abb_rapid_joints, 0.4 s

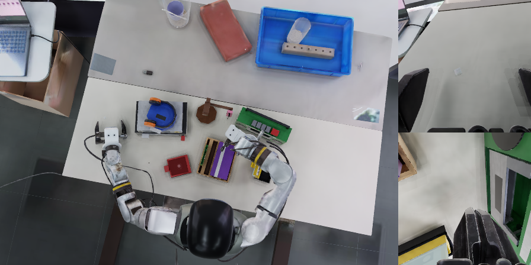R joints -98 -41 93 4 85 78 -7, 307 -135 60, 25 -27 -93, 85 -41 34, 0. L joints -4 34 27 17 -10 15 -15, 310 410 31, 87 32 -36, 24 -94 -25, 81. Camera 106 41 1333, 16 2 -99, 14 -99 0
T_ROB_R: MoveAbsJ [-97.6,-41.5,93.0,3.7,85.3,77.7,-7.4], vmax, fine, tool0;
T_ROB_R: g_MoveTo 0.0;
T_ROB_L: MoveAbsJ [-4.4,33.7,27.2,16.6,-9.9,14.5,-15.1], vmax, fine, tool0;
T_ROB_L: g_MoveTo 81.2;

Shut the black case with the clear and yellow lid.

T_ROB_R: MoveAbsJ [-105.9,-27.9,109.1,15.9,75.5,78.3,28.2], vmax, fine, tool0;
